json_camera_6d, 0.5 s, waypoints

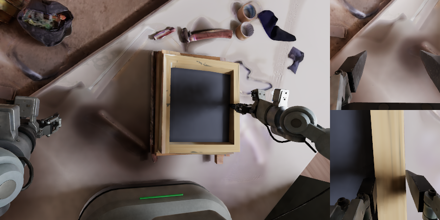R 297 -19 894, -34 -18 92, 93 5 35, 37. L -337 10 574, -25 -31 92, 96 5 28, 69. Camera 940, 28 -7 -96
{"right": {"position": [0.297, -0.019, 0.894], "rotation": [0.107, -0.983, -0.149, 0.934, 0.048, 0.353], "gripper": 0.037}, "left": {"position": [-0.337, 0.010, 0.574], "rotation": [0.134, -0.951, -0.279, 0.960, 0.055, 0.276], "gripper": 0.069}}

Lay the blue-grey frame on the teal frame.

{"right": {"position": [0.295, -0.014, 0.912], "rotation": [0.111, -0.984, -0.136, 0.935, 0.057, 0.351], "gripper": 0.000}, "left": {"position": [-0.337, 0.010, 0.574], "rotation": [0.135, -0.951, -0.279, 0.959, 0.055, 0.277], "gripper": 0.070}}
